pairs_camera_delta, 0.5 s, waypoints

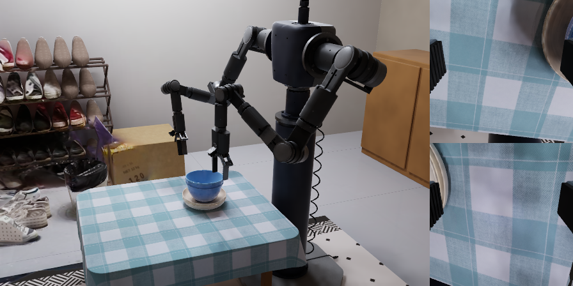R -153 56 2185, 12 99 -1, -32 5 95, 73. L 21 130 1818, -1 93 37, -51 -32 80, 73. Camera 944, 0 -94 -34

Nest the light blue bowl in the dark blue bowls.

R: position x=+0 y=+0 z=+0 grip=+2 | L: position x=+0 y=+0 z=-10 rotation rx=-0.9 ry=+0.2 rz=-0.4 grip=+2
